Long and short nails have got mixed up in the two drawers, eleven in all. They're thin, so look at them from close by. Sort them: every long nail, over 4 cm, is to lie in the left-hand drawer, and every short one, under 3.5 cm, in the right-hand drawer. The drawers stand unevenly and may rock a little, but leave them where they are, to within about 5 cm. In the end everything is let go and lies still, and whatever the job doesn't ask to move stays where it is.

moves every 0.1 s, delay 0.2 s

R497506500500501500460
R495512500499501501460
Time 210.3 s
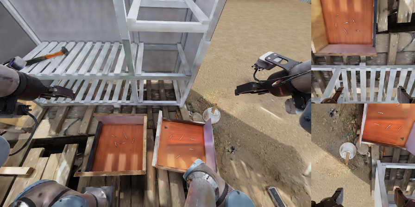C554 R591587325501586551400502499088 L406592320498588547400499498087

R488528501498503502460
R483541501497504502490
R475561502495507504460
R468576502494510505460
R463590502492513506462
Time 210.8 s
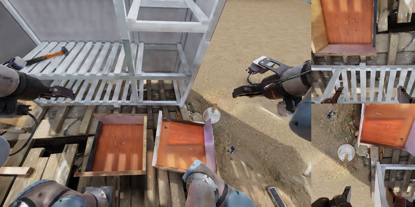C554 R587597325501587549400500503048 L406592320498588547400499498087

R459600502490516507463
R458606502489518508469
R458610501488520509481
R458611500487521509495
R459612500486522508500
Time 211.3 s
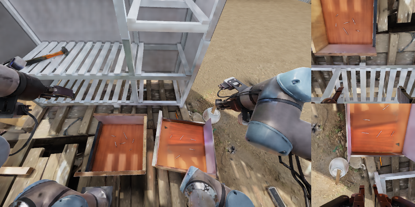C554 R577623326501591540402494517011 L406592320498588547400499498087

R461613500486523507500
R462613499486524507500
R465614499486524506500
R466614499486523505500
R470614498487522504500
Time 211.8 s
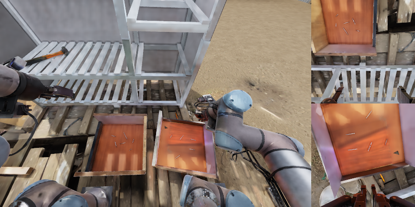C554 R565656327501596527409490541011 L406592320498588547400499498087

R473613498488521504500
R478608498489518503500
R483602497491516502500
R488590497493513501500
R491581497494510501500
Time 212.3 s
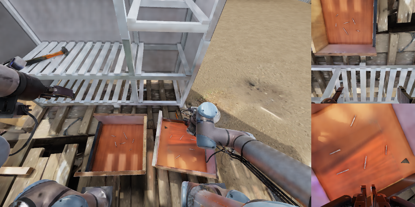C554 R557689327501599514421493561011 L406592320498588547400499498087

R494567497496507501500
R497556498497504500500
R498542498
R499531499
R499520499
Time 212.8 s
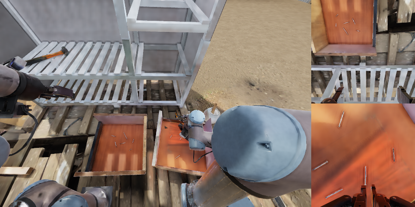C554 R555711327501600509426495568011 L406592320498588547400499498087

R500512499
R500506499
R500503499
hold
hold
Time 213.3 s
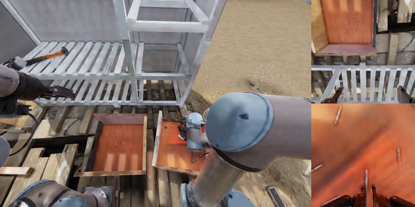C554 R555715327502600508427496568011 L406592320498588547400499498087

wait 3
R499503499
R498506498
R497508496501499500500
R496509495
R495508495501498500500
R495508494
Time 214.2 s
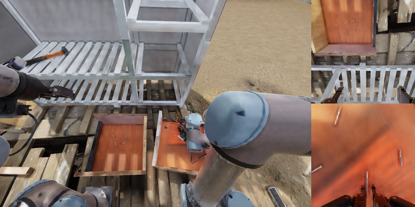C554 R555717326502600508426496568011 L406592320498588547400499498087

R496506495
R496505496
R498504498
R498503499
R499502500
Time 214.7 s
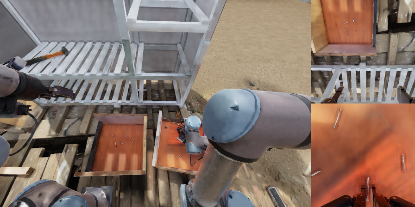C554 R554719324502600509425495567011 L406592320498588547400499498087

R499502500
R500502500
R500502500
R500502500
R500502500
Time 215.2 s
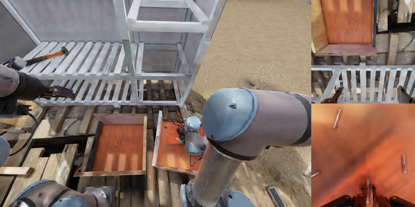C554 R553720324502600509425495566011 L406592320498588547400499498087

hold
R500502501
R500502501
R500502501
R500502501
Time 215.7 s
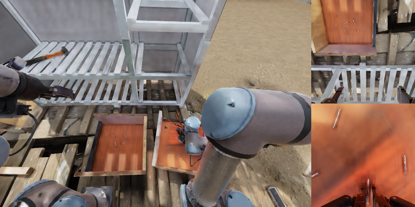C554 R553721324502600509425495566011 L406592320498588547400499498087

R500502501
R500501501
R500501501
hold
hold
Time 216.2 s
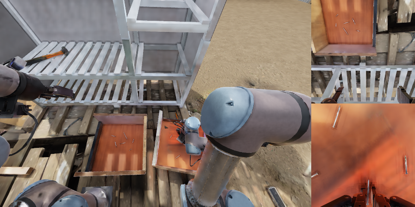C554 R553721324502600509425495566011 L406592320498588547400499498087

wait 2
R500500501
hold
R500500501500499500489
R500501501500499500489
R500498501500499500489
R500494500
R500500500
R500500500500500500504
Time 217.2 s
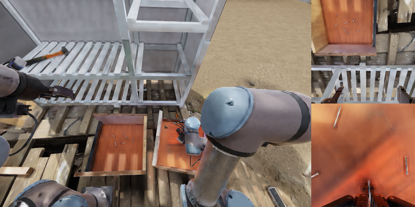C554 R553721324502600509425495566001 L406592320498588547400499498087

hold
hold
R500497500500500500496
R500494499
R498488500500500500495
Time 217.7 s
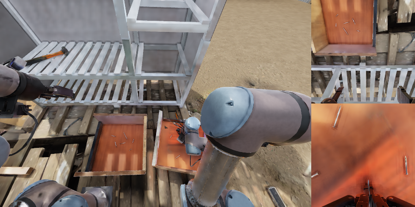C554 R553721324502600509425495566005 L406592320498588547400499498087

R497483501500500500495
R495480502
R494480503
R495484503
R497488503
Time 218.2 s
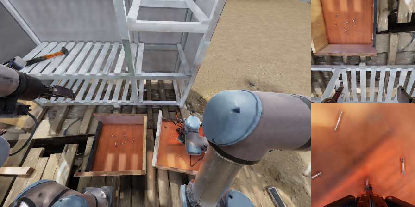C554 R552717323502600509425496566000 L406592320498588547400499498087

R498493502
R499495502
R500497502
R500498502
R500498502
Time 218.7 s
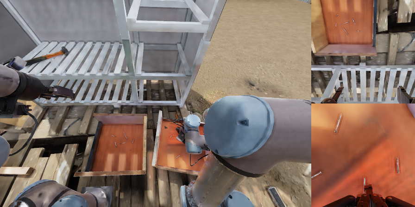C554 R552715324502600509425496566000 L406592320498588547400499498087

hold
hold
hold
hold
hold
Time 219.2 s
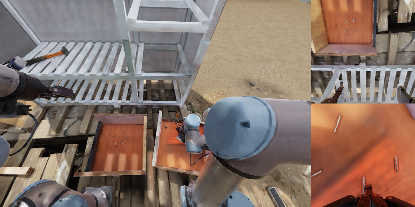C554 R552714324502600509425495566000 L406592320498588547400499498087

R501502499500500500514
R501503499500500500511
R501504499500500500511
R502505499500500500511
R502505498
R502505499
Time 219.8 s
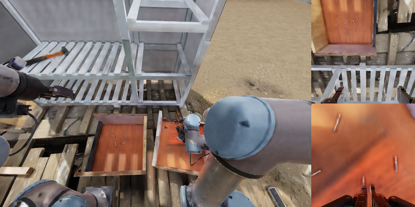C554 R552715325502600509425495566012 L406592320498588547400499498087

R502505498
R502504498
R502504498
R502505498
R502505498
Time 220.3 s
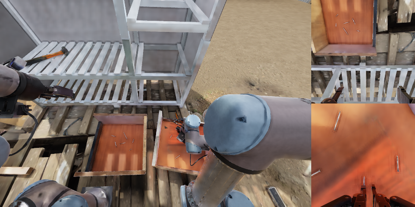C554 R552716324502600510425495566011 L406592320498588547400499498087

R502505498
R502505498
R502505498
R502505498
R502505498
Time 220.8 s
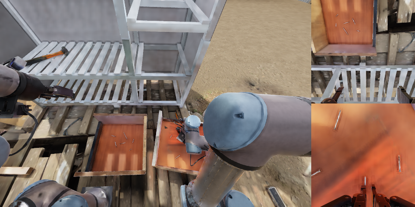C554 R553717324502600510425495566011 L406592320498588547400499498087

R502505498
R502505498
R502505499
R501505499
R501505499
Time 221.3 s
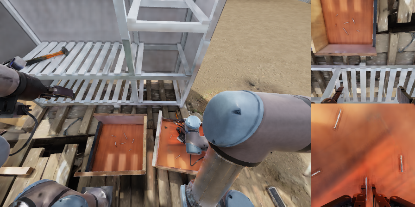C554 R553718324502600510425495566011 L406592320498588547400499498087

R501505499
R501505499
R501505499
R501505499
R501505499
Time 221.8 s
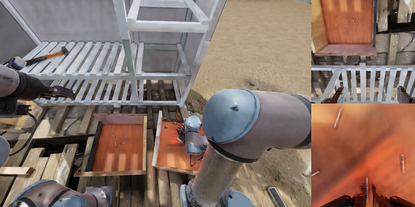C554 R553719324502600510425495566011 L406592320498588547400499498087

R501505499
R500504499
R500504499
R500503499
R500503499
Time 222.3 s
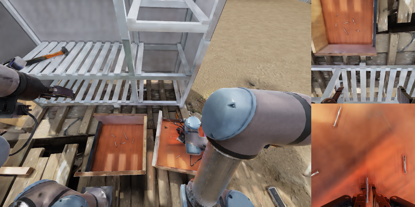C554 R554720324502600510425495566011 L406592320498588547400499498087

R500503499
R500503499
R500503500
R500502500
R500500500
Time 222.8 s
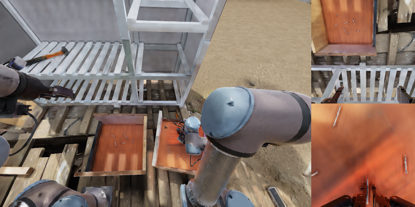C554 R554721324502600510425495566011 L406592320498588547400499498087

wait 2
R500498499
R500497499
R500496499
R500497499
R500497499
hold
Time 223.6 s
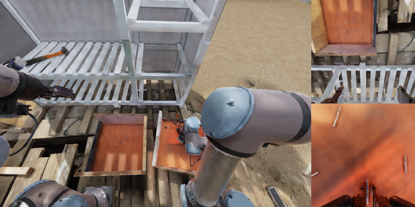C554 R554720324502600509425495566011 L406592320498588547400499498087

hold
hold
hold
hold
hold
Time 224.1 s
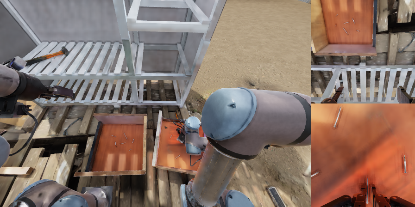C554 R553720324502600509425495566011 L406592320498588547400499498087

hold
R501501500
R502501499
R501501499500500500494
R501502499500500500494
R500502499500500500491
hold
R500501500500500500494
hold
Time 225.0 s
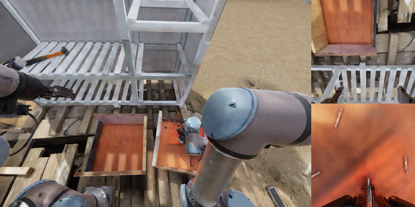C554 R554720324502600509425495566005 L406592320498588547400499498087

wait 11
R500500500
R500497499
R500495499
R498489500
R496484500
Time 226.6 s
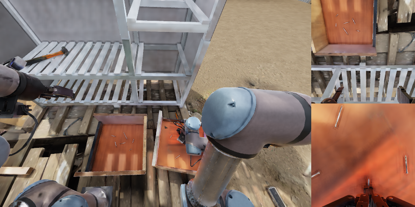C554 R554720324502600509425495566002 L406592320498588547400499498087

R494480501
R492478502
R494482503
R496488502
R497493501
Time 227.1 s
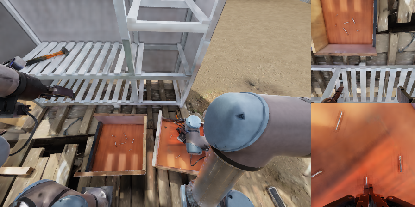C554 R553715324502600509425495566002 L406592320498588547400499498087

R498496500
R499498500
hold
hold
hold
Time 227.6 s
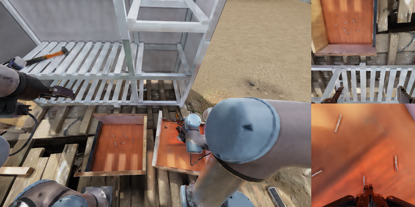C554 R552713324502600509425495566002 L406592320498588547400499498087

hold
R501505500500500500514
R502509500500499500509
R504514499500499500509
R505517498500499500509
R506516497
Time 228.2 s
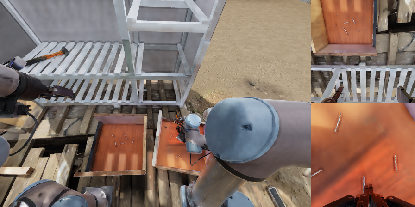C554 R552715325502600510425495566011 L406592320498588547400499498087

R506513496499499500500
R504511497
R503510498
R502509499
R501508499
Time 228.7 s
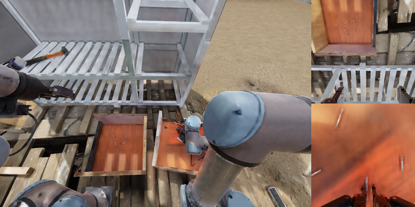C554 R553718324502600509424495565011 L406592320498588547400499498087

R501506500
R501505500
R501504500
R501504500
R501504500
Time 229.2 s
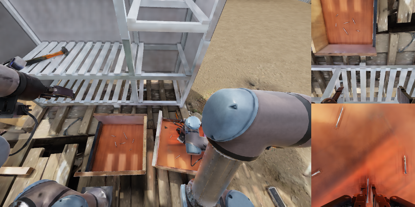C554 R554720324502600509424496565011 L406592320498588547400499498087

R501504500
R501503500
R500502500
hold
hold
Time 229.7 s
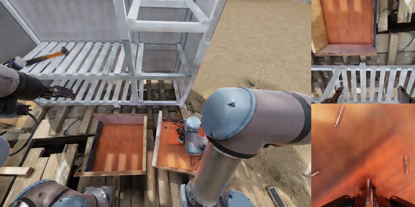C554 R554721324502600509424496565011 L406592320498588547400499498087

hold
hold
R500501500
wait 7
R501502500
R501502500
R501502500
R501502500
R501502500
hold
R500500500
hold
R500499500
R500498499
R500497499
R500496499
R500497499
R500497499
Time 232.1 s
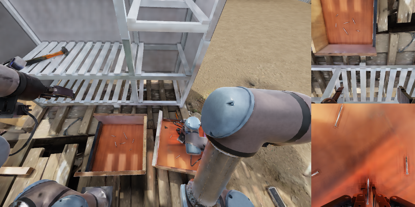C554 R554721324502600509424495565011 L406592320498588547400499498087

R500498499
hold
hold
hold
hold
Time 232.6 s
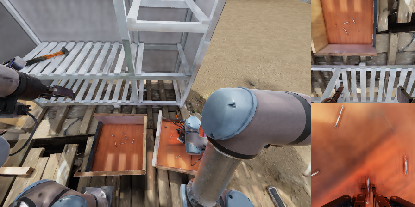C554 R554720324502600509424495565011 L406592320498588547400499498087

hold
hold
R500501500500500500494
R500501500500500500494
R500501500500500500494
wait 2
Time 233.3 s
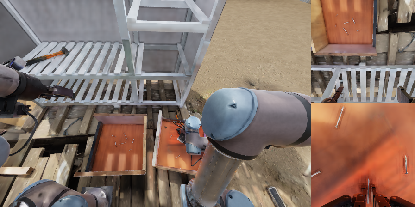C554 R554720324502600509424496565008 L406592320498588547400499498087

hold
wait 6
R500499500500500500490
hold
hold
hold
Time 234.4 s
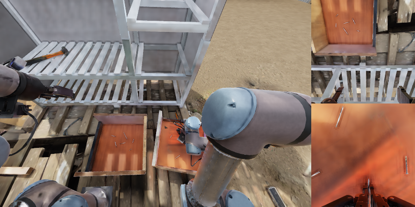C554 R554720324502600509424496565005 L406592320498588547400499498087

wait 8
R499499500
R499497499
R498490499
R497484500
R495480501
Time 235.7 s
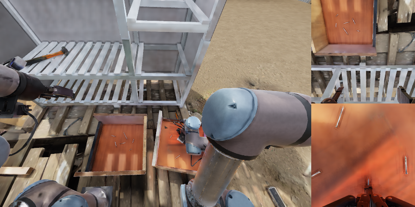C554 R554720324502600509424496565000 L406592320498588547400499498087

R494477502
R495482503
R497487503
R498492502
R499496502
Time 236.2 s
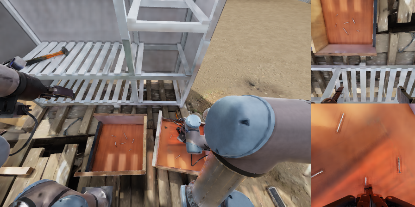C554 R552714324502600509424496565000 L406592320498588547400499498087

R500498501
hold
hold
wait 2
R501505500500500500514
R502510500500500500508
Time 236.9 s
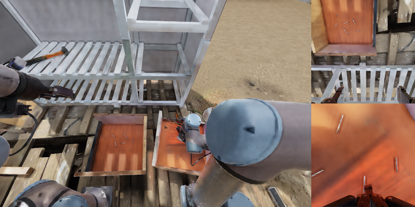C554 R552713324502600509424496565000 L406592320498588547400499498087

R504514500500500500508
R505518499500500500508
R505516498
R505513497
R504511497
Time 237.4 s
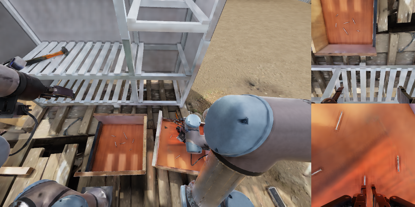C554 R553716324502600509424495565008 L406592320498588547400499498087

R503510498
R502509498
R501508499
R500507499
R500506499
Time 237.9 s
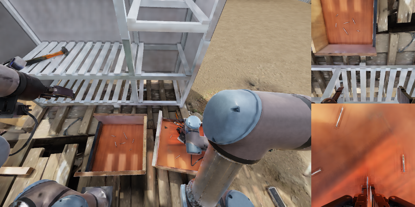C554 R554719324502600509424495565008 L406592320498588547400499498087

R500505499
R500504499
R500503499
R500503500
R500503500
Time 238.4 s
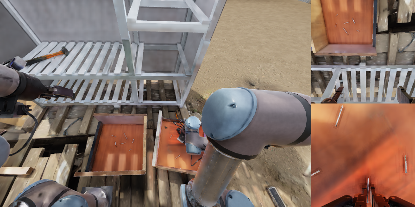C554 R554720324502600509424496565008 L406592320498588547400499498087

R500502500
hold
hold
hold
R500501499
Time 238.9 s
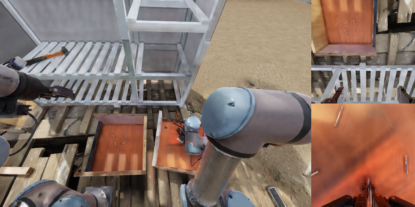C554 R554721324502600509424496565008 L406592320498588547400499498087

R500502499
hold
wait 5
R500500499500500500492
R500501499500500500492
R500501499500500500492
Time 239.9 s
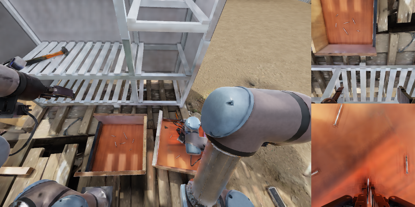C554 R554721324502600509424495565008 L406592320498588547400499498087

R500501498
R500500500
R500500500
hold
hold
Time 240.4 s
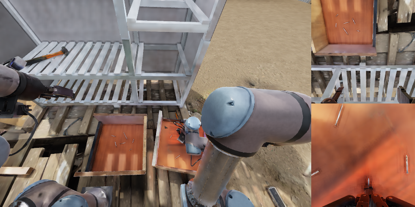C554 R554721324502600509424495565001 L406592320498588547400499498087

R499501500500500500514
hold
hold
hold
R500500499500500500495
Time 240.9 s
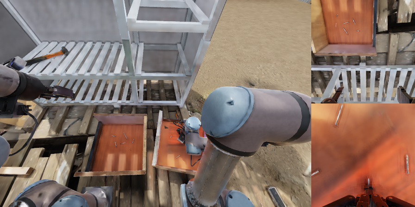C554 R554721324502600510424495565008 L406592320498588547400499498087

R500500498499500500489
R500500498500500500489
R501500498500500500504
R500500500500500500508
R500500500500500500513
